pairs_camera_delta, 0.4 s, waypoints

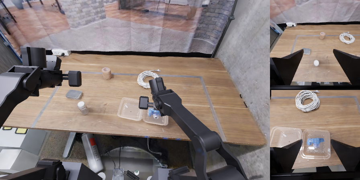R 117 78 696, 7 13 99, 99 9 -8, 86. L -303 -59 593, 5 -17 98, 100 5 -4, 86. Camera 702, 0 -65 -76

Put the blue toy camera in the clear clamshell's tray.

R: position x=+1 y=-3 z=-3 rotation rx=+0.4 ry=+0.1 rz=+0.3 grip=+1 | L: position x=+0 y=+0 z=+0 rotation rx=+0.1 ry=+0.0 rz=+0.0
